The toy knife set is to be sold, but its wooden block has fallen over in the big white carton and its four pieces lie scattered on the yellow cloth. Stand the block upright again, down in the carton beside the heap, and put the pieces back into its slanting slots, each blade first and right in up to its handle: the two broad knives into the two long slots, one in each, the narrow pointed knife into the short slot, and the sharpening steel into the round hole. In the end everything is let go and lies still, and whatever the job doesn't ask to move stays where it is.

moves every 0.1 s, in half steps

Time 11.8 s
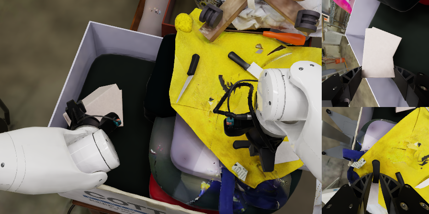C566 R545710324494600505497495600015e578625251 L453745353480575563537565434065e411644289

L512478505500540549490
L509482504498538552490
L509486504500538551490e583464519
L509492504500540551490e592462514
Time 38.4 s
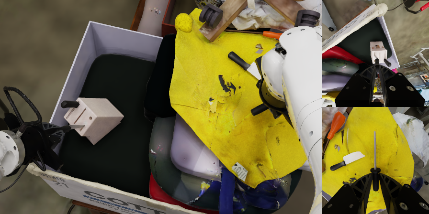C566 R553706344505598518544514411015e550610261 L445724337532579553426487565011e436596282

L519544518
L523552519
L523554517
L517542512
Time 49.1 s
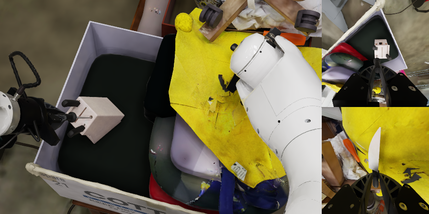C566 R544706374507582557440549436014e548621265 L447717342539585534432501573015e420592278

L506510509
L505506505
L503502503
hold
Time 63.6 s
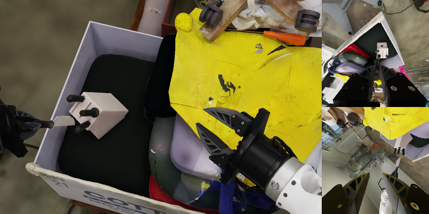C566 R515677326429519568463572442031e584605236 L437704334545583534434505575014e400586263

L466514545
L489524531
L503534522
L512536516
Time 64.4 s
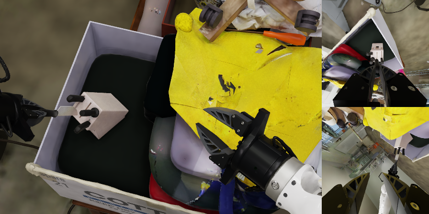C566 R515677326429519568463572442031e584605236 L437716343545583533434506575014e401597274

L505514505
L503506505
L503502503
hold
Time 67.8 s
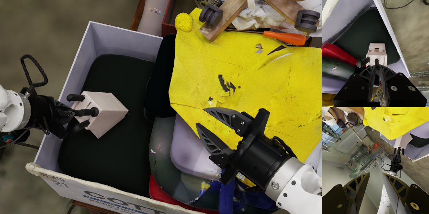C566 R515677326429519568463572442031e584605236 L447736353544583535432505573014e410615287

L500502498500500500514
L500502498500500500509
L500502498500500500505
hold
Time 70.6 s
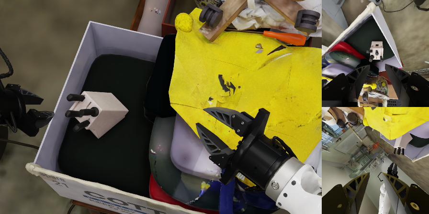C566 R515677326429519568463572442031e584605236 L438714346544583535432505573050e400597273

done
